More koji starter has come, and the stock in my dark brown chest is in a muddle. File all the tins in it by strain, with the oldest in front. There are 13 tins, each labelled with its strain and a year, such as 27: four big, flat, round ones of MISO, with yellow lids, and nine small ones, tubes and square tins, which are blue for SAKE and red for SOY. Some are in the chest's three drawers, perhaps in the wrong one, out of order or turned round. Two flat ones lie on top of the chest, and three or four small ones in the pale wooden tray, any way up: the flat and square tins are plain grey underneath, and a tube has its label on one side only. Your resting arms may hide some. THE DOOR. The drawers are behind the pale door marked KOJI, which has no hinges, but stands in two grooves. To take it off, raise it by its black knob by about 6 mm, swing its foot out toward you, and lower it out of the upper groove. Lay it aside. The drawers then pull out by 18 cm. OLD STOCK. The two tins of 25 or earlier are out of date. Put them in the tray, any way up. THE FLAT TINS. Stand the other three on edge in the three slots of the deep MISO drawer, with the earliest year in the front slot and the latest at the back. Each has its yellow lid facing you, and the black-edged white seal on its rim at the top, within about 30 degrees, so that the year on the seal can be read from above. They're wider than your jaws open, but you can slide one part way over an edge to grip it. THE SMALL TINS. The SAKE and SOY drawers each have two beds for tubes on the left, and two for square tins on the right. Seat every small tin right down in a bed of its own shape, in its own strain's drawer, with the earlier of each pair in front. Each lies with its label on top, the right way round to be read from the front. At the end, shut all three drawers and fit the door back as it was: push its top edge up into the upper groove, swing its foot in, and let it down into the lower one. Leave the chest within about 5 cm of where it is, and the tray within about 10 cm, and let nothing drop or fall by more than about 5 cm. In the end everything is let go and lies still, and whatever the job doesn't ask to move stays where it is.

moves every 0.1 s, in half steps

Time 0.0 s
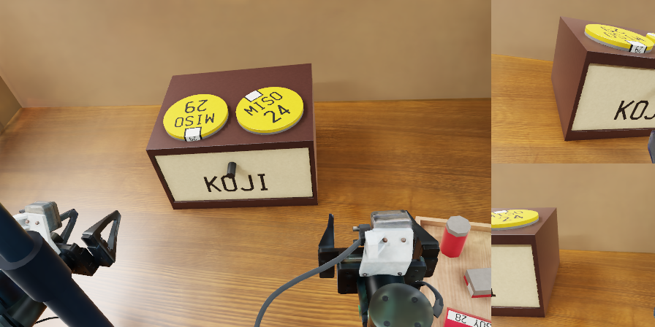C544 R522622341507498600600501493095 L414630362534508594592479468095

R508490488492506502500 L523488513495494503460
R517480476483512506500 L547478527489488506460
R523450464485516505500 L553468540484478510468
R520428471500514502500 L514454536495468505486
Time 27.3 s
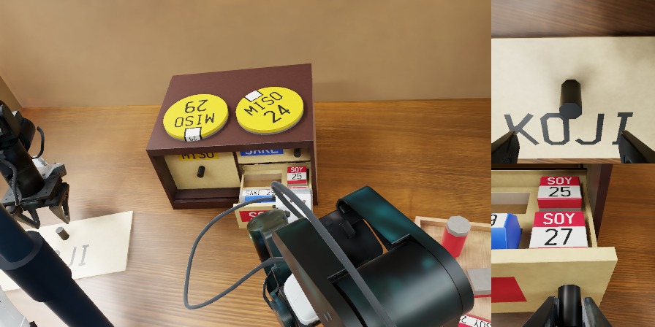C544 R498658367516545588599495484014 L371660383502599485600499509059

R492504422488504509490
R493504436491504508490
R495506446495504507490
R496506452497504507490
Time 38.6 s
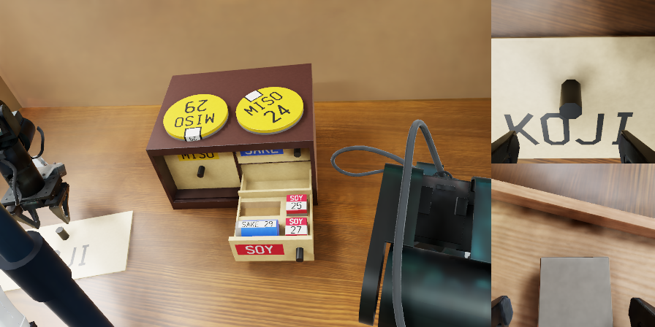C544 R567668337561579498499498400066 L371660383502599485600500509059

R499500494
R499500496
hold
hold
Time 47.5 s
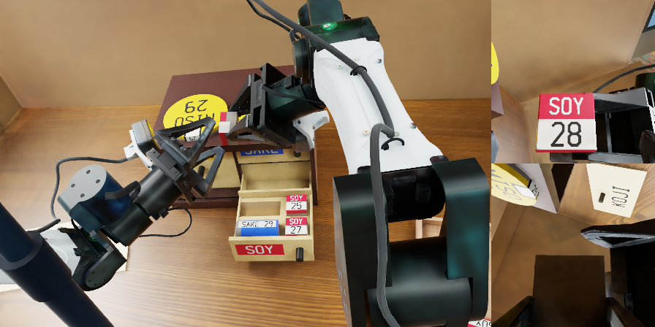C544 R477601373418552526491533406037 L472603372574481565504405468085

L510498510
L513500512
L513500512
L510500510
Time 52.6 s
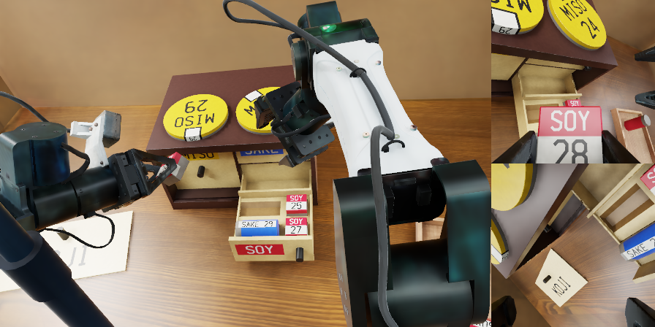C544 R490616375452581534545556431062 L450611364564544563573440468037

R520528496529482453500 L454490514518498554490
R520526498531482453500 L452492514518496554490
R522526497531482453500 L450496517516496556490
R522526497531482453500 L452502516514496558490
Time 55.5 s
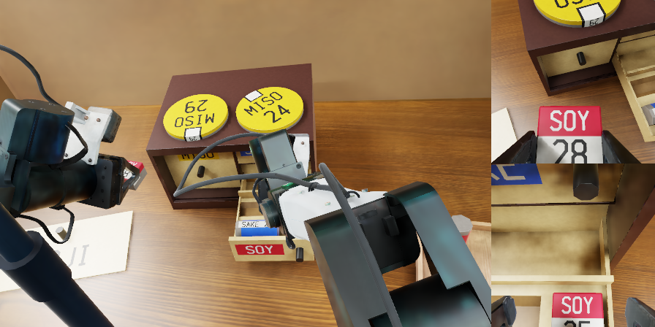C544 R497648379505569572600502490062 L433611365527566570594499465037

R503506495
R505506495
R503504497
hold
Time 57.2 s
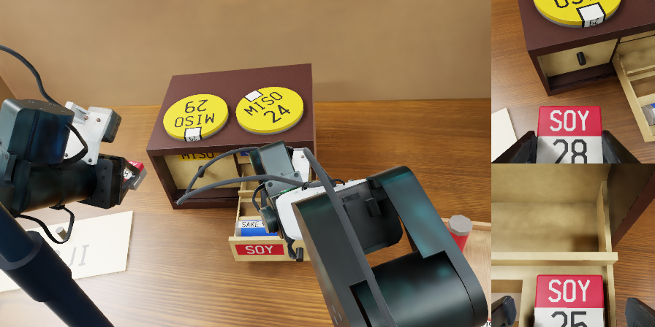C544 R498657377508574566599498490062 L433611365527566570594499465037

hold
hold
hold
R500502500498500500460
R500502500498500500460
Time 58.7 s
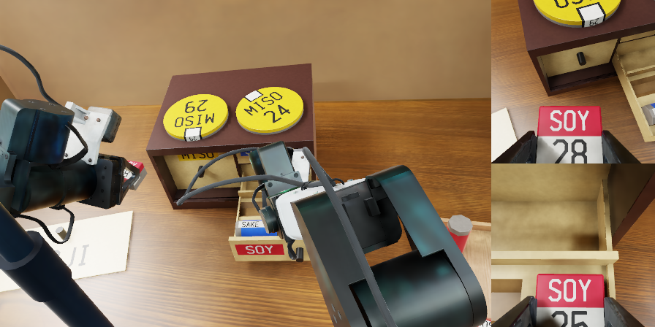C544 R498657377509575566599498490037 L433611365527566570594499465037

R499436486504500501490
R498404472502500502490
R527392462505498503490
R551392471513496505490
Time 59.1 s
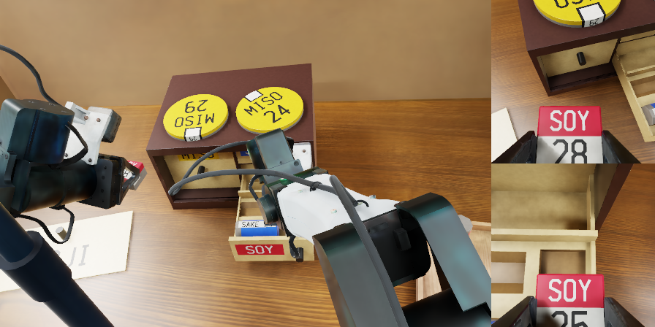C544 R500648370509578562599496490037 L433611365527566570594499465037

R569418479511494504490
R576434482511490502490
R569446479510486500490
R544462485508486500490
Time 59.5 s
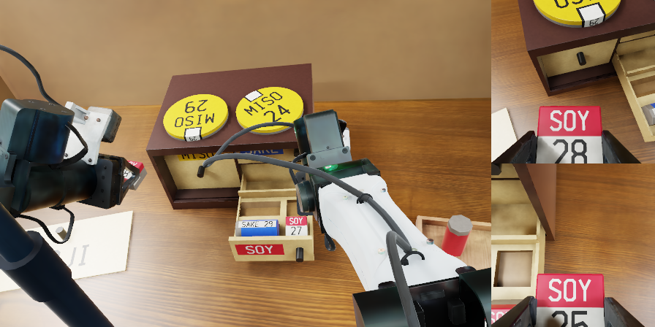C544 R514639367509576564599497489037 L433611365527566570594499465037

R543468481506484501490
R552472477504484501490
R568466473506486501490
R543466483510486500490
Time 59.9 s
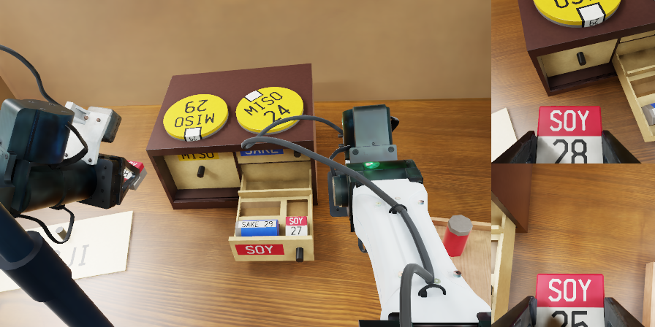C544 R525636362508578562599497490037 L433611365527566570594499465037

R541468483510482500490
R549466481510482500490
R566462476510484498490
R543458489514482497490
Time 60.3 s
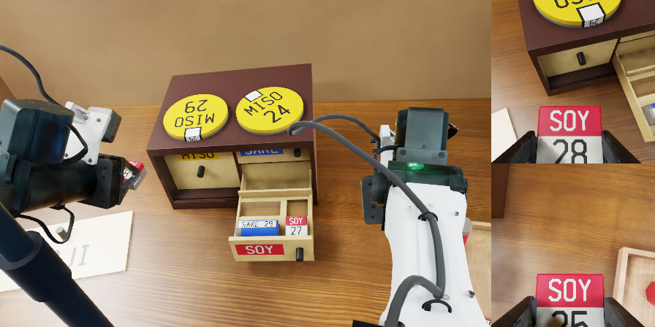C544 R535637357505580560600499492037 L433611365527566570594499465037

R544452495518480496490
R554448495518482496490
R569448489517482494490
R547454500517482494490
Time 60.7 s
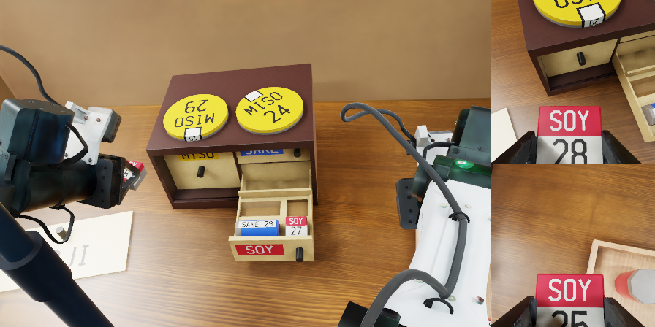C544 R546635353503579561600500494037 L433611365527566570594499465037

R547466500515480493490
R556474494513482495490
R575478488513484493490
R553474497515484493490
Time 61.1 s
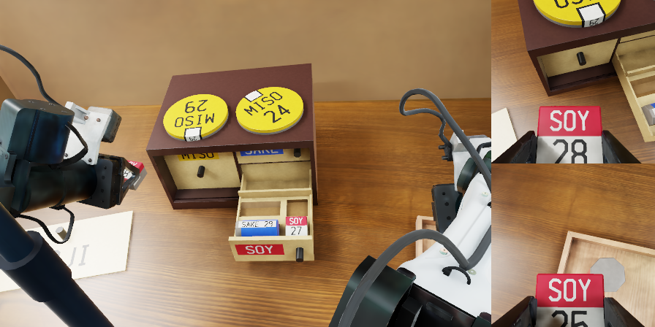C544 R556636349501579561600501497037 L433611365527566570594499465037

R549484498516482490490
R554494497515482493490
R571508489513484493490
R551496499514486491490
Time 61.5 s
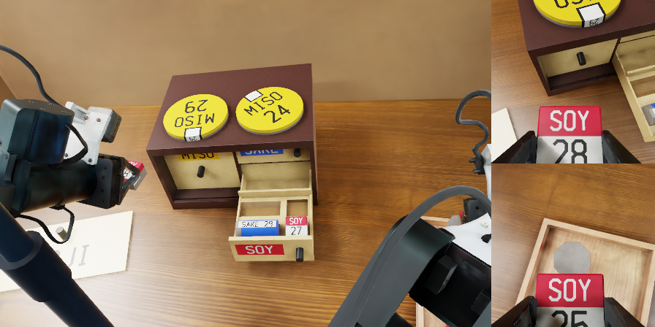C544 R564641345498579561600503500037 L433611365527566570594499465037

R540506504514486489490
R536520507516486488490
R543548499513490493490
R523540495510492498490
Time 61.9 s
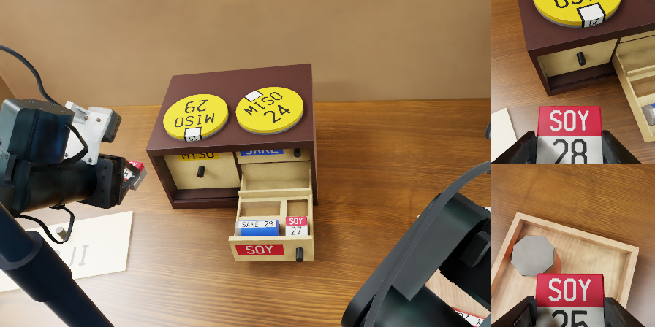C544 R571646345499577563600499504037 L433611365527566570594499465037

R509550494508492500490
R508550500510492498490
R505554497506494499490
R499550496506494501490
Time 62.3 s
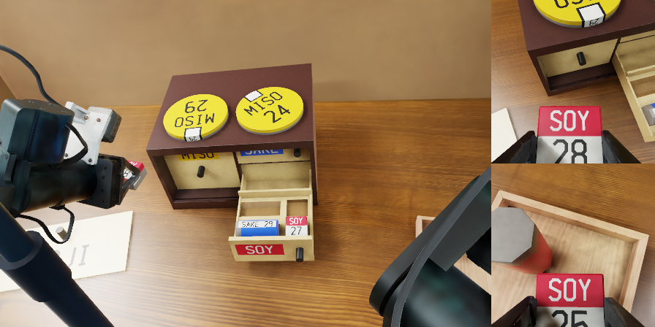C544 R573656345498577564600498506037 L433611365527566570594499465037

R500536500508496498490
R500532500506496501490
R498526498506498501490
R498520500506498501490
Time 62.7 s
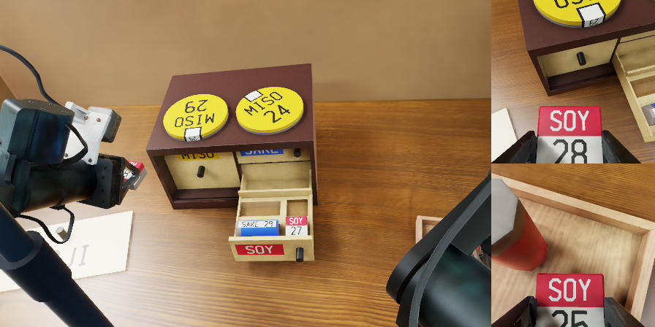C544 R573662345498577564600498506037 L433611365527566570594499465037

R498510500508498498490
R498510500508498498490
R498510500506498501490
R498514498506498501490
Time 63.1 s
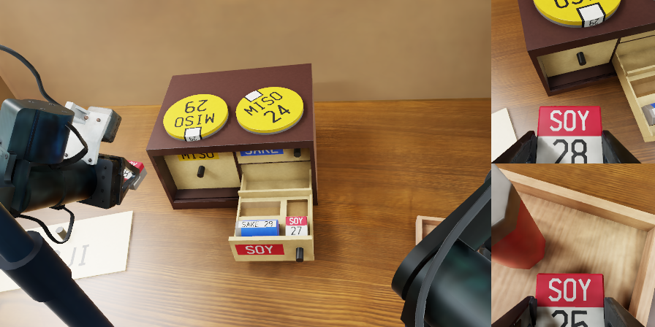C544 R573665345498577564600498506037 L433611365527566570594499465037

R498514500506498501490
R498508500506498501490
R498504500506498501490
R500498500508498498490
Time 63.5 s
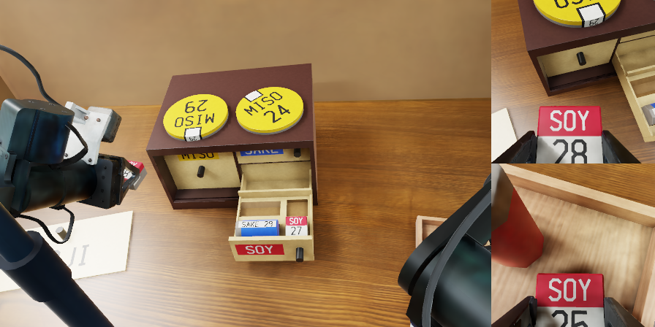C544 R573666345497577564600498506037 L433611365527566570594499465037

R498498500506498499490
R498498500506498501490
R498498500506498501490
R498498498506498501520 L527512502498496498490
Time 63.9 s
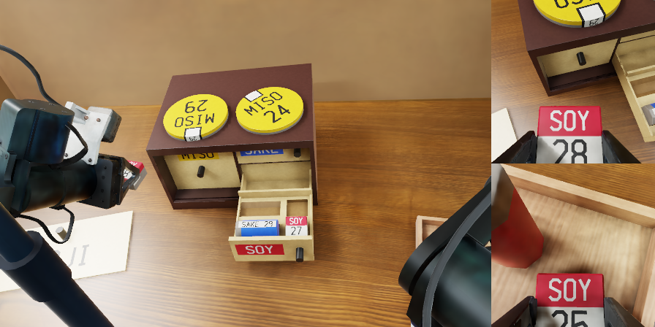C544 R573666345497576565600498506038 L434611365527566570594498465037

R498498500504498499520 L555526507495492497490
R498498500502498500517 L570538510493488495490
L544528513495484497490
R505484503503500495500 L542522514497480495490
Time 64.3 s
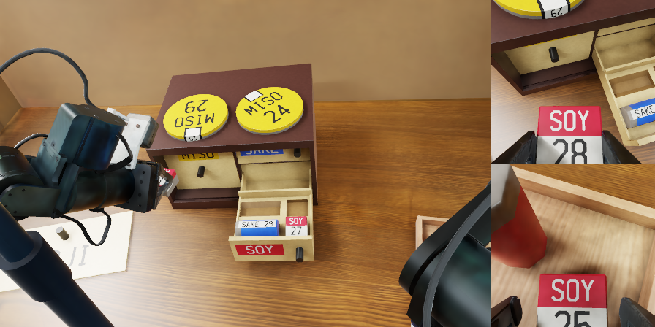C544 R573666345497575566600498507056 L446618366528569566594496465037

R509470504506500491500 L550520516499480494490
R511458506507500486500 L563528517496480493490
R512456508507500486500 L542524516497480497490
R514444507511500483500 L544522515497480495490
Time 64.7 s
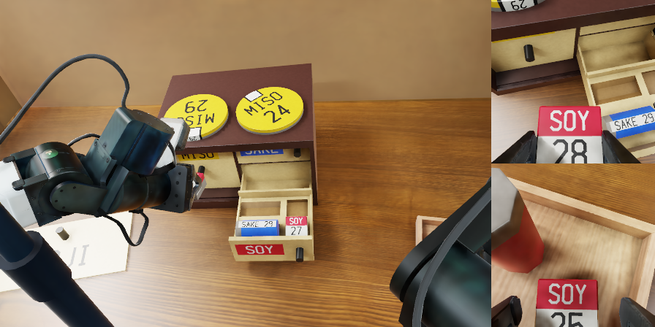C544 R574663345499574568600494507056 L456623367526571565595493470037

R514434507512500479500 L555518517499480494490
R516420509515500476500 L567526516498480492490
R514434507512502479500 L546524515499482494490
R509458504508502488500 L546524515499482494490
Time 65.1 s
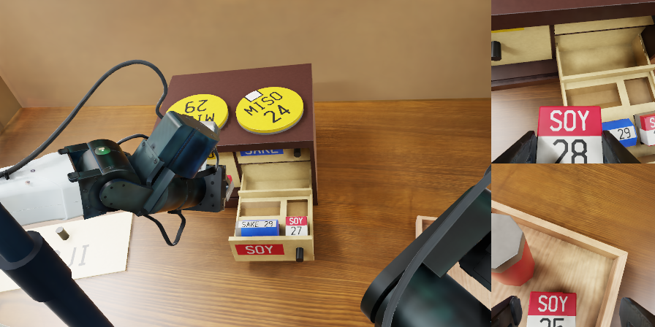C544 R576654346506569572599484507056 L467628369524573564596490475037

R506478501503502493500 L555522517499482494490
R504484499 L569528516497482495490
R504484501 L548526512499484496490
R504484501 L548524514499484496490
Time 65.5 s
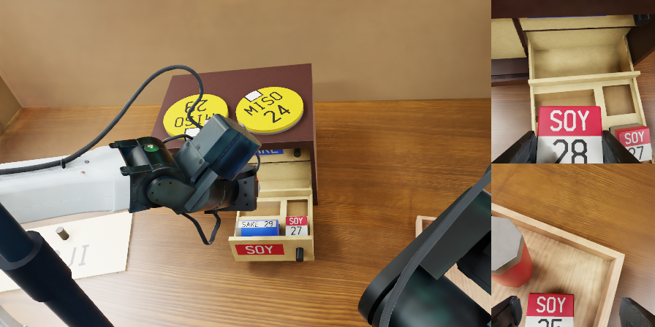C544 R576654346506569572598484507056 L477633370523574563597487480037

R504484499 L554524515499482496490
R504486499 L569530516497482495490
R502492500 L547530510498484498490
L539534512498486498490
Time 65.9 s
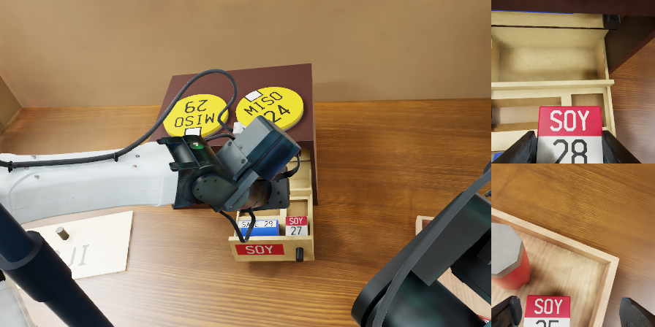C544 R576652347508568573598482507056 L489638372522575562598484485037

L538534516500486498490
L538538516500486500490
L534536513500488500490
L519520510500490500490
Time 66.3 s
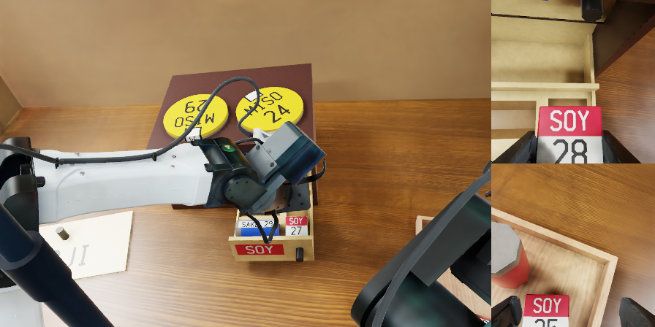C544 R576652346508568573598481507056 L495644374520577561598482490037

L507518513502492500490
L499520515502494502490
L495528515503494503490
L491532514501494506490
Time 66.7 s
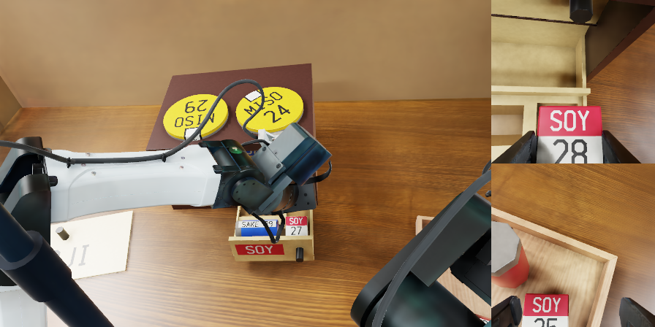C544 R576652346508568573598481506056 L498645375521576562598480490037

L488532513501494506490
L486532513501496506490
L484536514501496506490
L480540512500496510490
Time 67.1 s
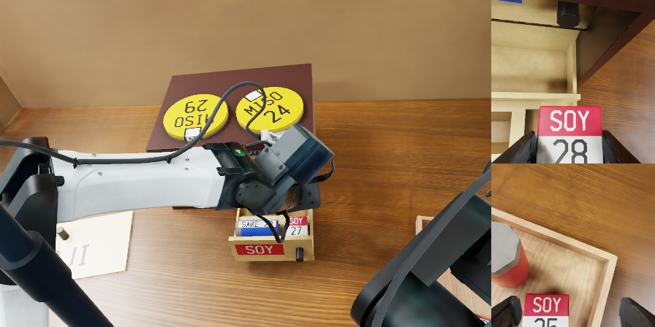C544 R576652346508568573598482506056 L500646376524574563597477490037

L473544510499496513490
L473542508499496513490
L473534508499496513490
L471534508499494513490
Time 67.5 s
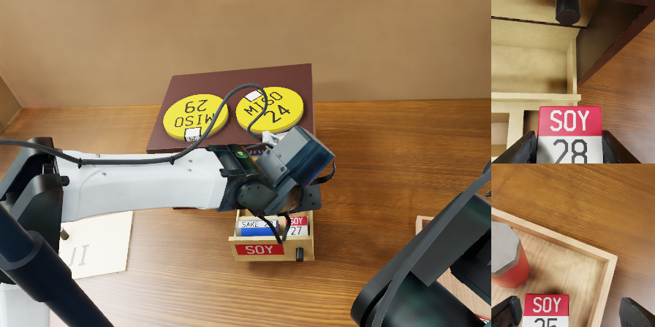C544 R576652346508568573598482506056 L500647376524574563597478490037

L471534508499494513490
L473532506499496513490
L475528505498496511490
L480518504500496508490
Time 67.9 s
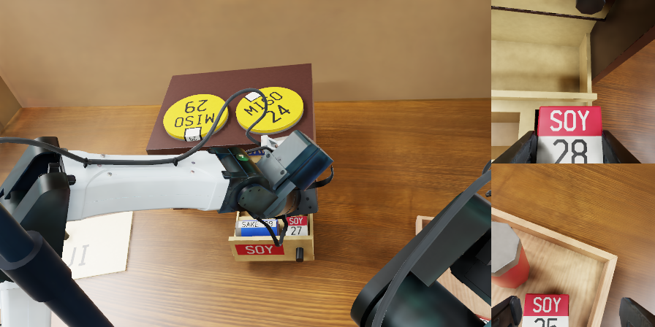C544 R576652346508568573598482506056 L498650376520576562598481491037

L488508502
L494502501
hold
hold
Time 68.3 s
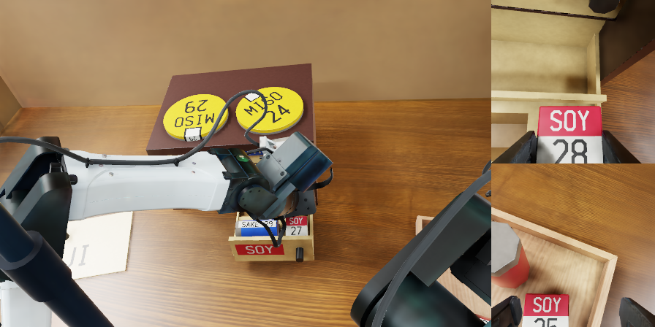C544 R576652346508568573598482506056 L497651377518576563598483492037

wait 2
L500506500
L502512502
L502512502
L505512503
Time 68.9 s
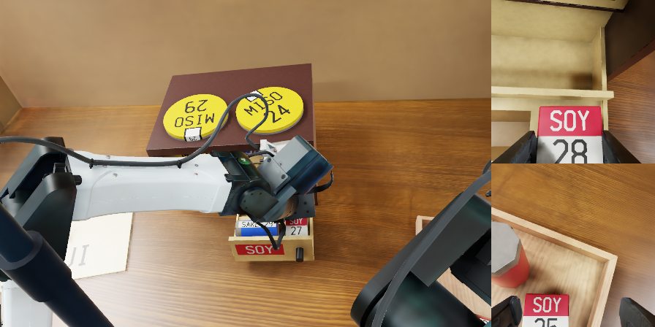C544 R576652346508568573598482506056 L496653377517576562598484492037

L505510505499500496490
L505508505
L505506503
L504504501
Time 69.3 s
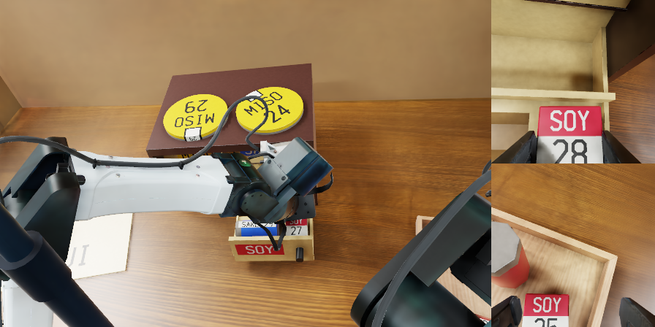C544 R576652346508568573598482506056 L496654377517576562598484493037

L504504501
L504502501
L504502501
L504502501
L504502499
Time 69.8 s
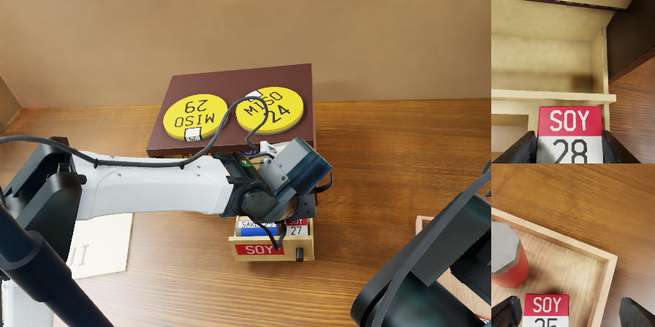C544 R576652346508568573598482506056 L496654377517576562598483493037

L503500497
L503500497
L504498499
hold
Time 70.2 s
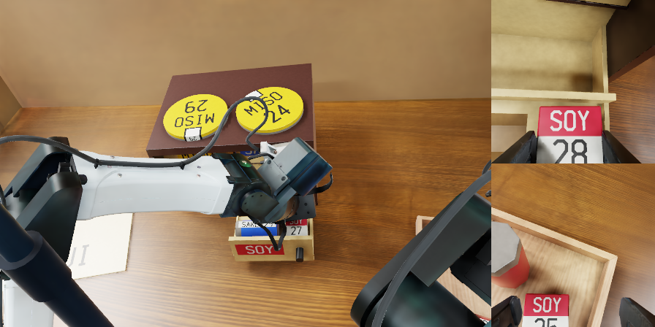C544 R576652346508568573598482506056 L496654377518576562598483493037

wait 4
L500498500
L498496502500500500490
L498496502
L499496504
L497502505
L497508503498498502490
L496514501
L500508500
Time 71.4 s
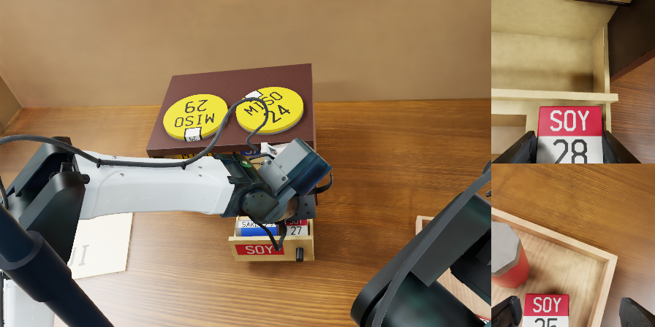C544 R576652346508568573598482506056 L496655377518577561598483493037

L502500502500500502490
hold
hold
hold
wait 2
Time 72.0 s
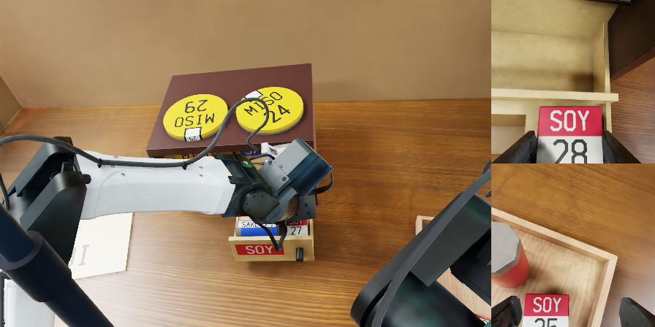C544 R576652346508568573598482506056 L497655377518577561598483493037

hold
hold
hold
R484494475503500503511 L500498500502500500537
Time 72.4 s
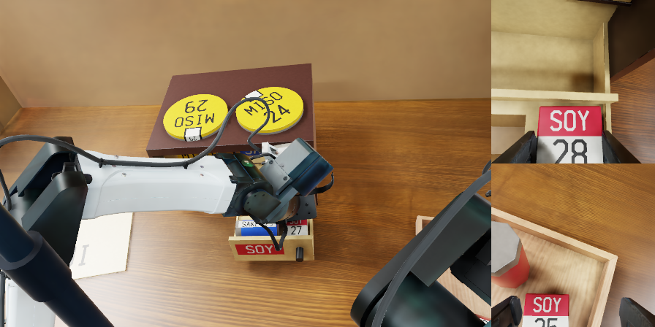C544 R576652346508568573598482506056 L497655378517577561598484493037

R469490451504500509511 L500498500502500498537
R451478470510502516505 L500484500501500496530
R440466505514500519500 L502470500503500493500
R447472519512500520500 L502468500503500493500
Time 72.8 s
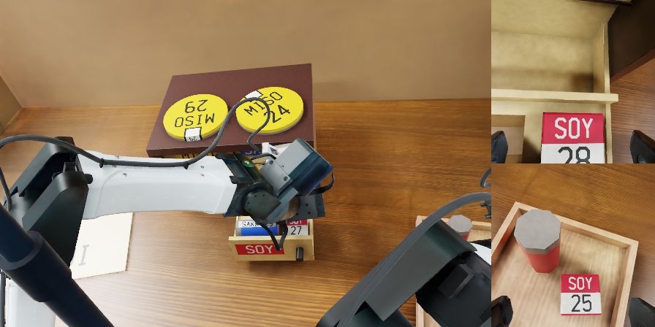C544 R568649341505566575599489504066 L497656378517577561598484493073

R459492539508500519500 L498440488503500495500
R471512555506502517500 L495414477502502498500
R480520551503502514500 L500402480505502493500
R487526525497506515500 L502376491513512483500
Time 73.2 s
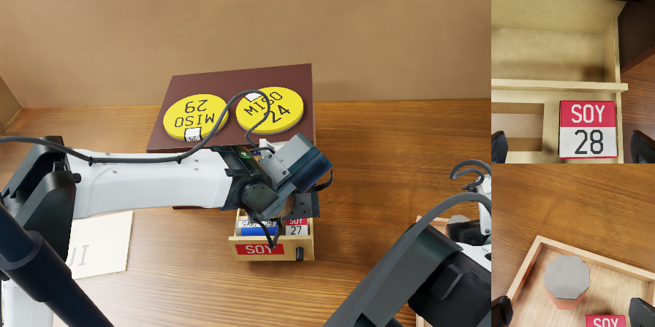C544 R564648349500563578600494505066 L494651376514579560599488492073

R497522507494506511500 L493370495516522480500
R503516503495504507500 L485388495515524485500
R503514503 L471406496516534490500
R503512503 L460424502517540492500
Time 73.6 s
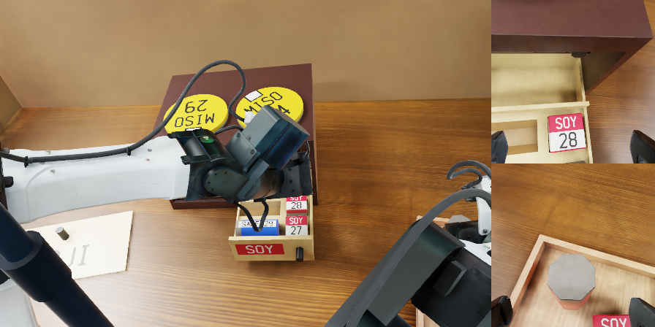C544 R563649349499563577600497503066 L493634377529571565596480480073

R503510503 L450428506517546494500
R503508505 L452422504519552494500
R503502503 L457426499519556494500
R505498503 L462436494520558496500
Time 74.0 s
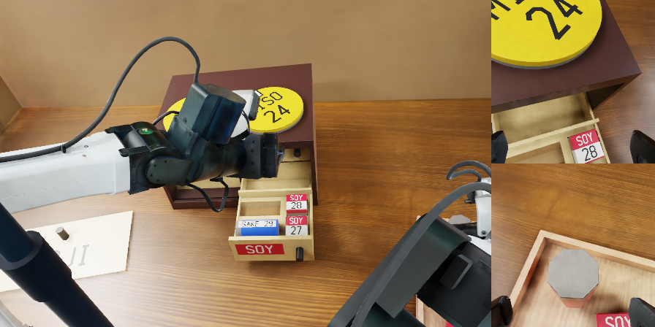C544 R563651349499565576600499503066 L485623381545562565589479459073

R505494503 L465444491520560496500
R505494503 L467448489521560493500
R505494503 L468452486523562491500
R505494503 L470454482523564491500
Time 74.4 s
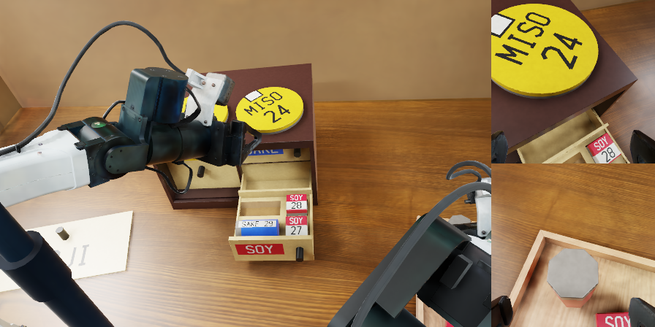C544 R563651349499565576600499503066 L478616386560554559577482438073

R505494503 L471460480522564489500
R503494503 L473462477524566489500
R503494503 L474468473524566487500
R502496502 L475468470524566487500
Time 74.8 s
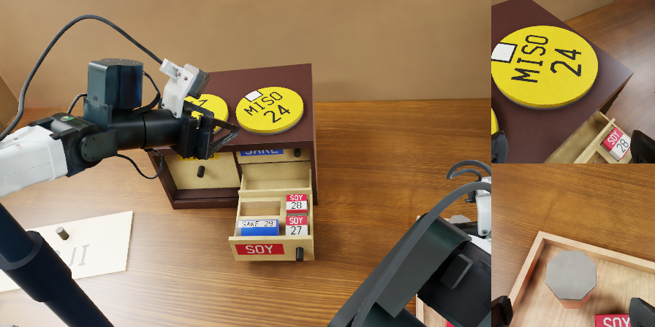C544 R563650349499565576600498503066 L471612389575546548559486420073

L488474464518552488500
L490476463518550488500
L489482468518548488500
L483486477518544488500
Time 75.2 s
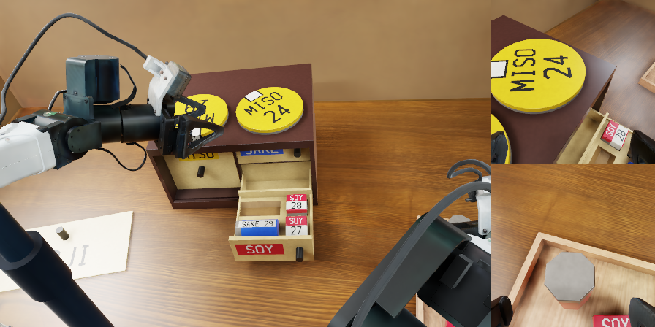C544 R563650349499564576600498503066 L467610389584540536543491410073

L495492475512534491500
L499492476510532492500
L495490478510530490500
L489492486510528490500
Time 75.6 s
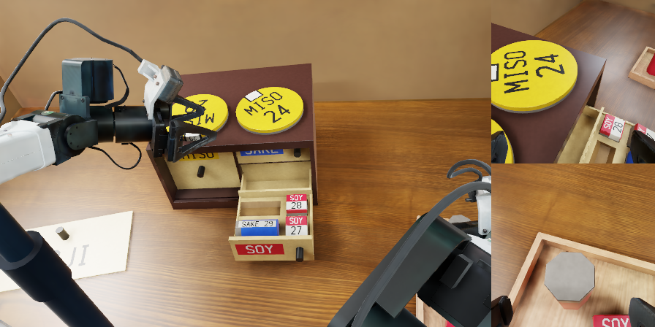C544 R563650349499564576600498503066 L465611389589537528532494405073

L489488486512528489500
L490484484514530489500
L494480483512526491500
L500476482510520492500
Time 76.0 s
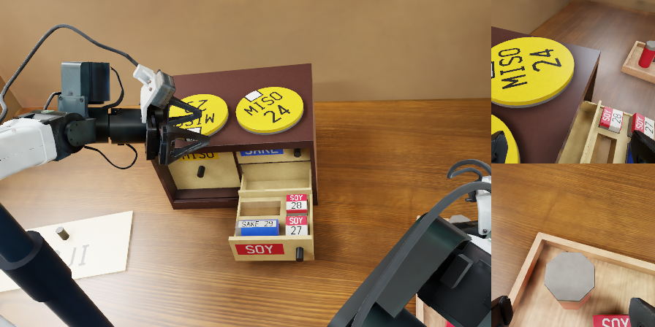C544 R563650349499564576600498503066 L463613389591535521524496403073

L503472483509514492500
L503474485507512492500
L501474487505510493500
L502476489505508493500
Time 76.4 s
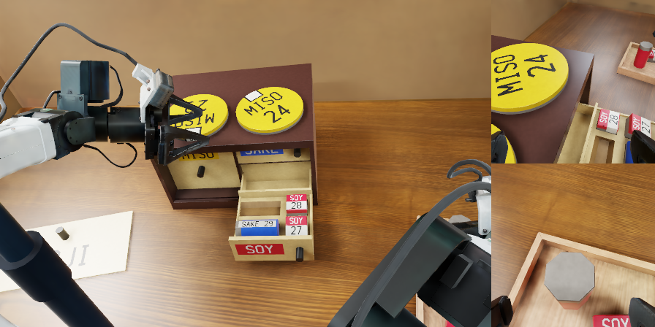C544 R563650349499564576600498503066 L463612388593533518520498402073

L500480492503506493500
L500486492503504495500
L499488496
L500490498
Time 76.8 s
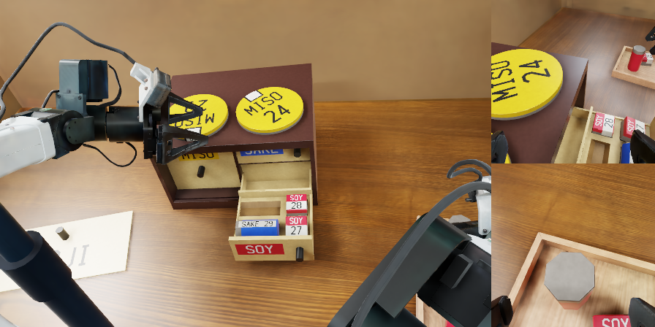C544 R563650349499564576600498503066 L463611388594531516518497402073

L500492498
L498494498
L498494498
L498496498
